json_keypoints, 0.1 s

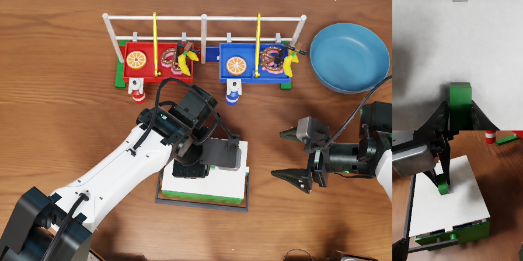R 242 -136 156, 18 88 -44, 94 -28 -19, 87. L 236 20 102, 0 -34 -94, -99 10 -3, 16. Camera 28 32 901, 33 1 -94, 1 -100 -1
{"right": {"points": [220.4, -241.6, 208.6, 191.2, -120.7, 165.9, 292.2, -151.1, 145.7]}, "left": {"points": [236.6, 61.2, 214.3, 218.2, 21.6, 101.0, 254.3, 18.1, 102.2]}}

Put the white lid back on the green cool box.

{"right": {"points": [220.4, -241.6, 208.5, 191.3, -120.7, 166.1, 292.1, -151.0, 145.9]}, "left": {"points": [239.3, 59.9, 203.7, 221.9, 21.7, 90.4, 251.0, 18.8, 90.7]}}
